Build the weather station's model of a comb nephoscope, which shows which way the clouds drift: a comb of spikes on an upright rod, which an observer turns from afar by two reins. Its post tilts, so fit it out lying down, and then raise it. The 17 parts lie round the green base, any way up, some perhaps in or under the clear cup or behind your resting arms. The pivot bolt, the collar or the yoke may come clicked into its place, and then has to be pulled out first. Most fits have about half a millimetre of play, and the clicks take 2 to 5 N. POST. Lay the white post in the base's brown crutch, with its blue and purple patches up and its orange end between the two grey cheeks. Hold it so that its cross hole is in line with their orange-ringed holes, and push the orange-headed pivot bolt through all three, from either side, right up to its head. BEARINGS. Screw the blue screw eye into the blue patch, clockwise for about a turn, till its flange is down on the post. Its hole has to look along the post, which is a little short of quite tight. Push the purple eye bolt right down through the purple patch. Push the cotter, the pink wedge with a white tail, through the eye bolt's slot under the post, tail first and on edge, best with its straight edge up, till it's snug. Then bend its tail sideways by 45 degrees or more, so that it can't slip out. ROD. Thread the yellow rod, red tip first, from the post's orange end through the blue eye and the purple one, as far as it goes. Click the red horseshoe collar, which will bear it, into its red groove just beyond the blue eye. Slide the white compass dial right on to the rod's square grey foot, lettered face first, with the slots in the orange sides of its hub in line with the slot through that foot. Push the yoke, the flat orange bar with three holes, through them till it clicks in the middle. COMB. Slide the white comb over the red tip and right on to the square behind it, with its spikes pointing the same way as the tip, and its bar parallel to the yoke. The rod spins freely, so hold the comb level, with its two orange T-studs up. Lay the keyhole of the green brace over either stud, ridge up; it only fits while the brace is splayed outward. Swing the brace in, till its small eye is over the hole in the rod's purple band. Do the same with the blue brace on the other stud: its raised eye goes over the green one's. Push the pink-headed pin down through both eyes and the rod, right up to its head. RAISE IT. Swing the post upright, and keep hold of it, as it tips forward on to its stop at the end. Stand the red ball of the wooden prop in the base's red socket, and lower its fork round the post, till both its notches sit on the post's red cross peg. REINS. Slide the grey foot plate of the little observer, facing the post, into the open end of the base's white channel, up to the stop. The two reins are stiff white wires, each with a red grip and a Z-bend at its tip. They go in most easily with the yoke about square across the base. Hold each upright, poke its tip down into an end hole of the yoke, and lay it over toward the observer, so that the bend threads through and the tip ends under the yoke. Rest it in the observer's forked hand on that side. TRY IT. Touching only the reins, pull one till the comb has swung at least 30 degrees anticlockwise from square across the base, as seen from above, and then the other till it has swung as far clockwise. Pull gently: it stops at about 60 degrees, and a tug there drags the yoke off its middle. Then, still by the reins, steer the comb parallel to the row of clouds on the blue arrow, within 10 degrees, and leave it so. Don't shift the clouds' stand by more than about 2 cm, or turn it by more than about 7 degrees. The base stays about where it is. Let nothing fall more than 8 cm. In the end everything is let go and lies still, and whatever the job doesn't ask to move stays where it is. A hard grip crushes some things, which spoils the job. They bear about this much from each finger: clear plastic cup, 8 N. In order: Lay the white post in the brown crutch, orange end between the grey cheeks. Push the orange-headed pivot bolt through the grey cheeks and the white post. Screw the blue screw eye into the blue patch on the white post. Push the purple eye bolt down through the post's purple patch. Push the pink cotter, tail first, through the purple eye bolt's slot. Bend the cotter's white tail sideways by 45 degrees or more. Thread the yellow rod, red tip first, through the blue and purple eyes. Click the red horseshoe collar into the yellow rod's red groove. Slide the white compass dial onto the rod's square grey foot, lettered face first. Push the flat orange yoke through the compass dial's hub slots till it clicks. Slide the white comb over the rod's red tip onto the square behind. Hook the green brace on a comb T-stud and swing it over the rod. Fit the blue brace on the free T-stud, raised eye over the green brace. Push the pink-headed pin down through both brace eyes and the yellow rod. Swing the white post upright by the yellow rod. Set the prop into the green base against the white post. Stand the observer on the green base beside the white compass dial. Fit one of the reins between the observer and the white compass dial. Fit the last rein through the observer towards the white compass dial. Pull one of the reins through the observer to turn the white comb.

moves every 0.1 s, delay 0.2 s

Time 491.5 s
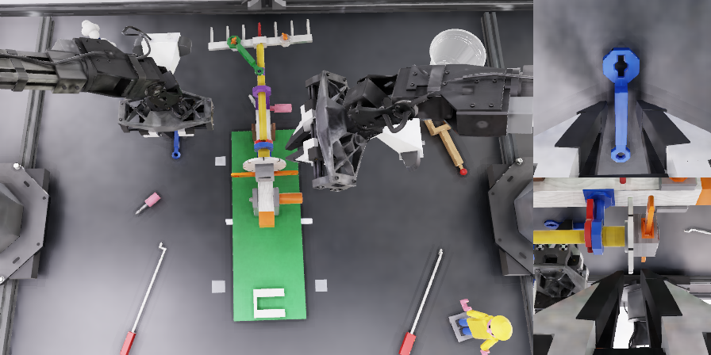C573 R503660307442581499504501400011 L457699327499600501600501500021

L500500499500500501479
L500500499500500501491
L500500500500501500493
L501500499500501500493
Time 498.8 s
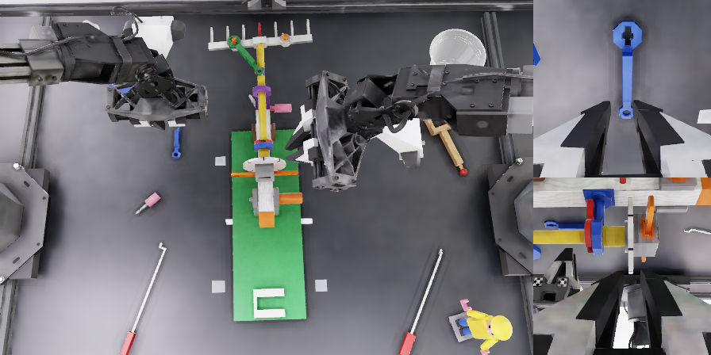C573 R503660307442581499504501400011 L456687327497600500600503500016

L505492503
L505492503
L504494502
L502497501
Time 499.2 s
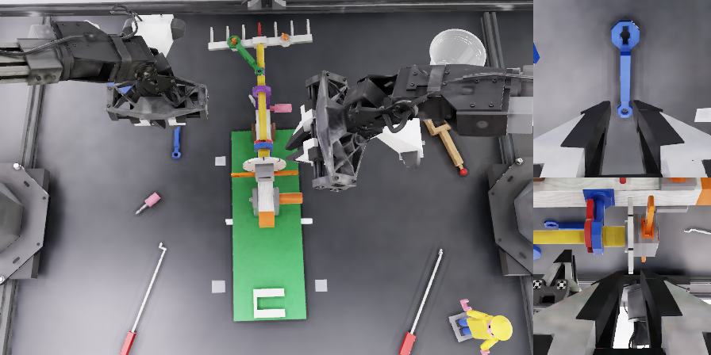C573 R503660307442581499504501400011 L457686327498600500600502500016

L501498501
hold
hold
hold
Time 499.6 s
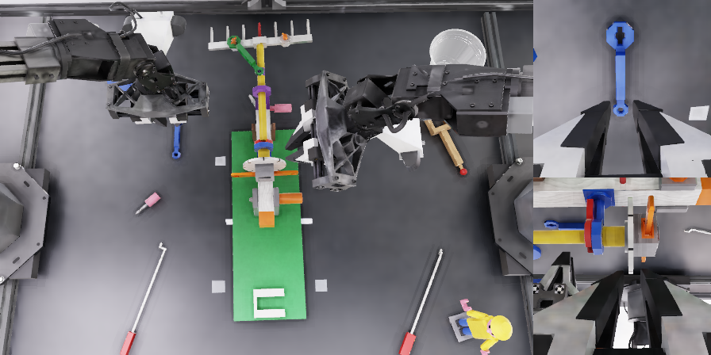C573 R503660307442581499504501400011 L457685327499600501600501500016

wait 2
L500503500500500500506
L500506500500500500506
L500509499
L498509499
L497509498
L496509497
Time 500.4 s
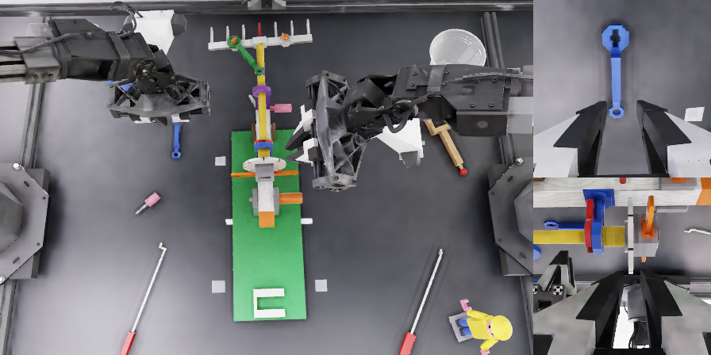C573 R503660307442581499504501400011 L458685328501600502600499500022

L496508497
L495509497
L497506498
L498504498
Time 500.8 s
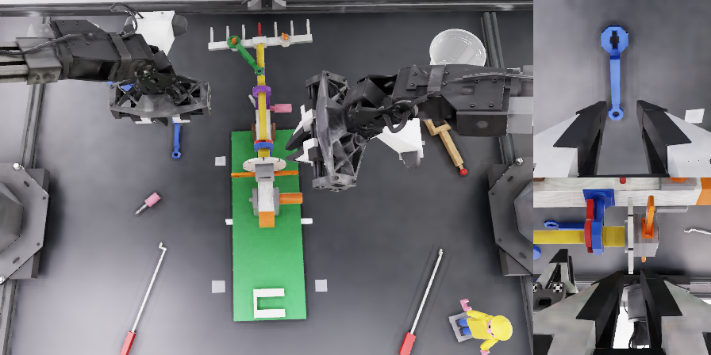C573 R503660307442581499504501400011 L458686328500600502600500500022

L499502499
hold
hold
hold
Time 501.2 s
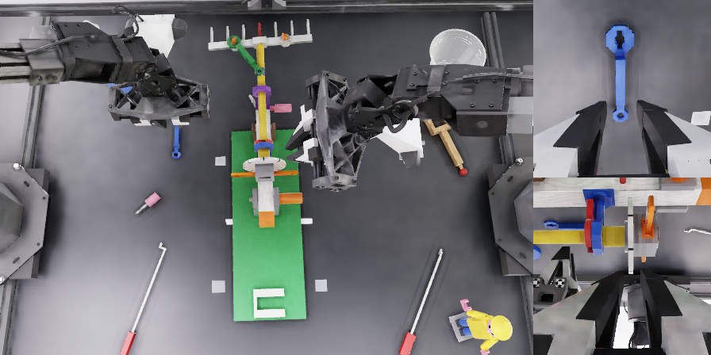C573 R503660307442581499504501400011 L457687327499600501600501500022

hold
L501510500
L501521500
L500525499
L500523499
L501517499
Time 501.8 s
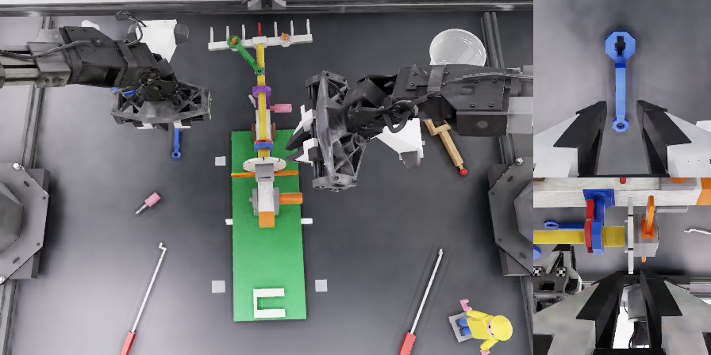C573 R503660307442581499504501400011 L457692327499600501600501500022

L500514499
L500510499
L500507499
L500504499
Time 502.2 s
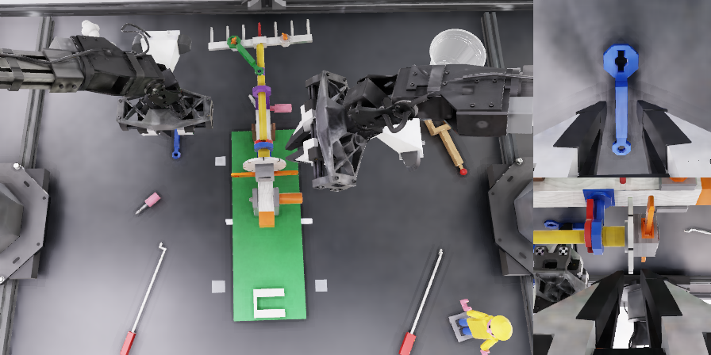C573 R503660307442581499504501400011 L457698327499600501600501500022

hold
hold
hold
L500500499500499500478
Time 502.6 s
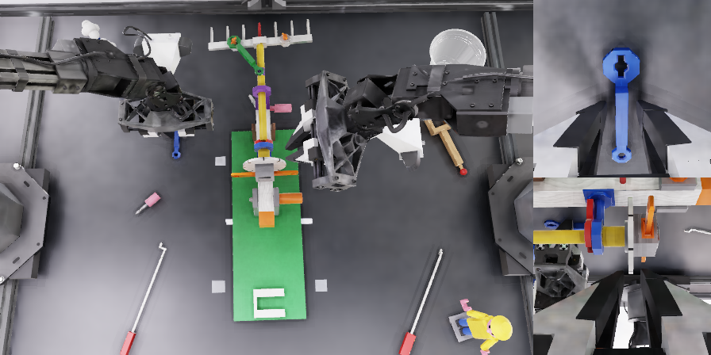C573 R503660307442581499504501400011 L457699327499600501600501500022

L500499500500499500478
L501499500500500500491
L500499500500500500493
L501499500500500500493
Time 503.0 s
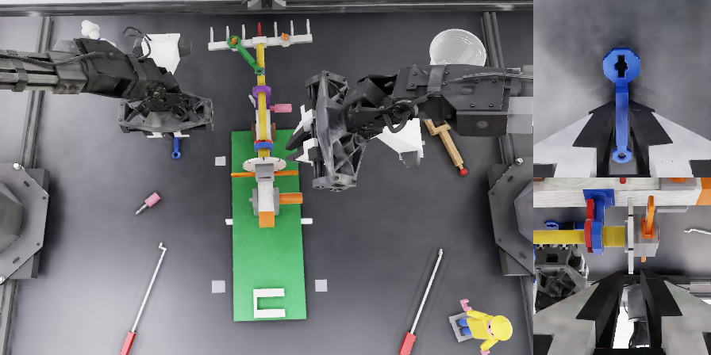C573 R503660307442581499504501400011 L457700327499600501600501500007

L501499500500500500493
L501493500
L501486501
L501478501
L504471503
L505470503
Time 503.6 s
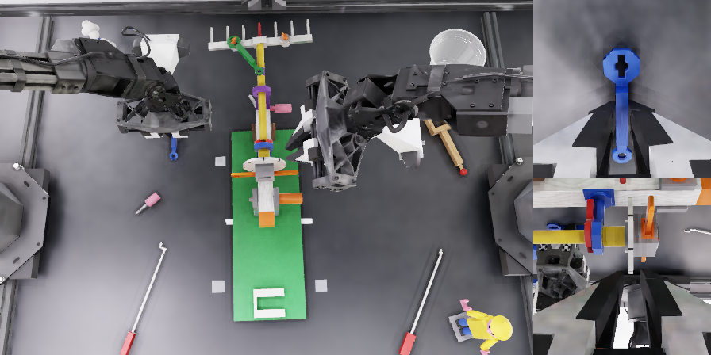C573 R503660307442581499504501400011 L456698326497600500600503500008

L504473503
L504481503
L504488503
L504492503
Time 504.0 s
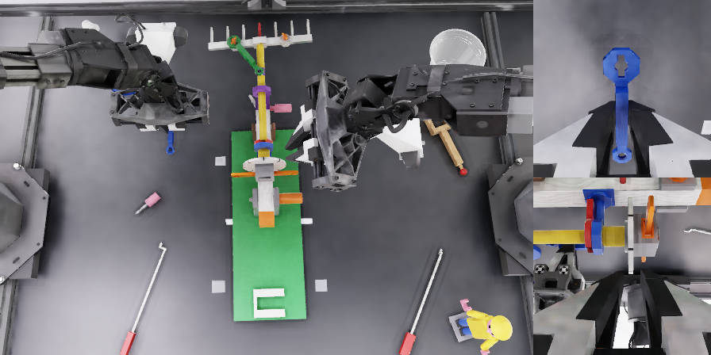C573 R503660307442581499504501400011 L456691327497600500600503500008

L504493503
L504493503
L504493503
L504495503
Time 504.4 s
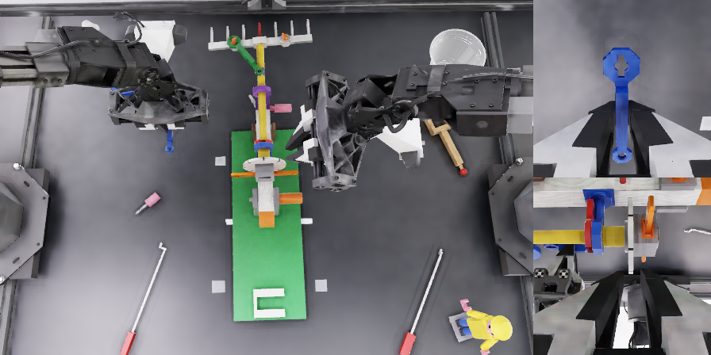C573 R503660307442581499504501400011 L456690327497600500600503500008

L502497502
L501498501
hold
hold
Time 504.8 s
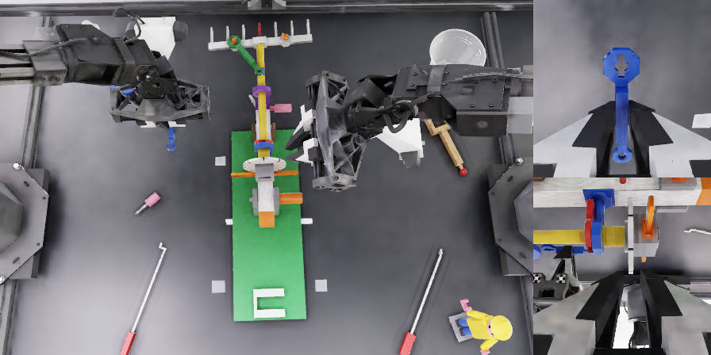C573 R503660307442581499504501400011 L457688327499600501600501500008

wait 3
L500507500
L500513500
L499516500501501500493
L497516499
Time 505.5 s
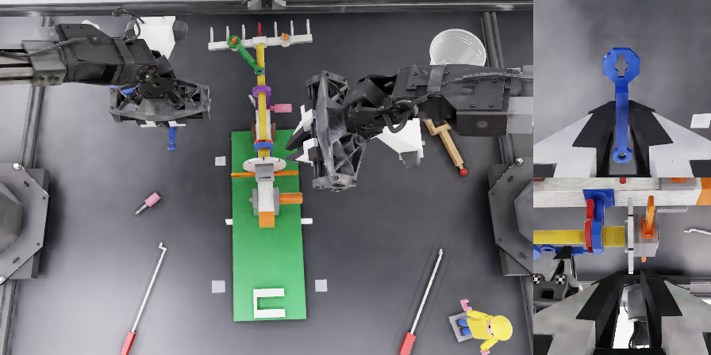C573 R503660307442581499504501400011 L458688327500600501600500500008

L496516497
L495516497
L495516496
L495514496
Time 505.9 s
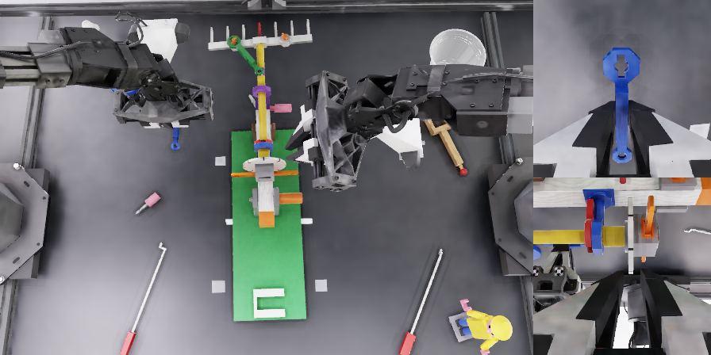C573 R503660307442581499504501400011 L458691328501600503600499500008

L495514496
L495515496
L495513496
L495510496
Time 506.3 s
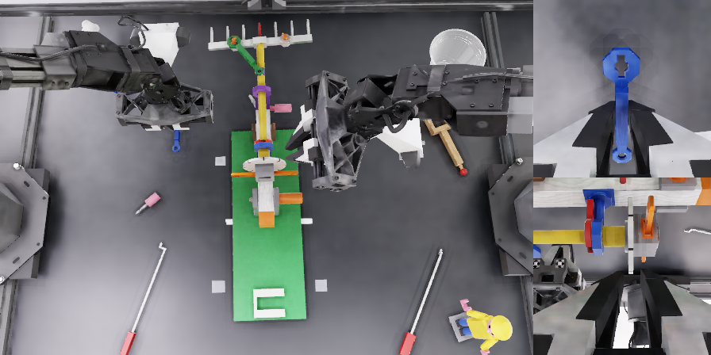C573 R503660307442581499504501400011 L458694328501600503600499500008

L496508497
L495508496
L495508496
L496506497
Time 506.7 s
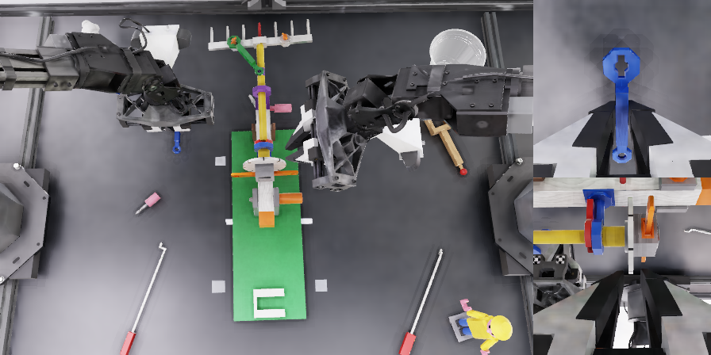C573 R503660307442581499504501400011 L458695328501600503600499500008

L498503498
hold
hold
hold
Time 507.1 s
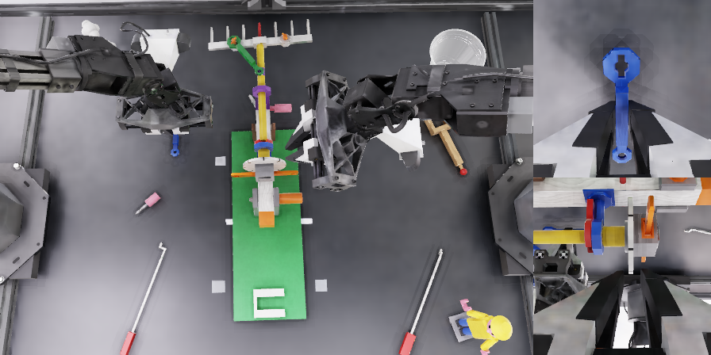C573 R503660307442581499504501400011 L457697327499600502600501499008

hold
L500500500500500500514
hold
L500500501500500500496
L500500500500500500490
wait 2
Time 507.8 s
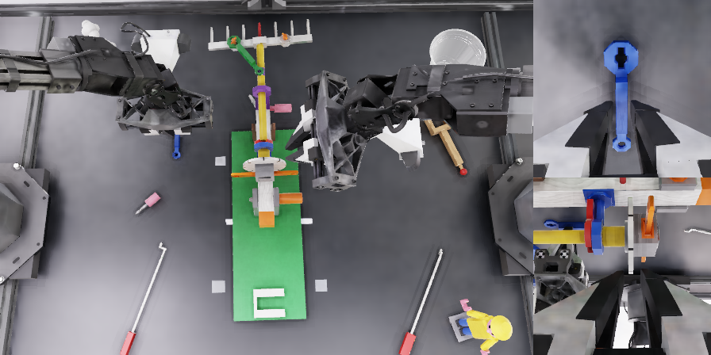C573 R503660307442581499504501400011 L457697327499600502600501499010

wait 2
L500500500500500500510
L500500500500500500510
L500500500500500500506
hold
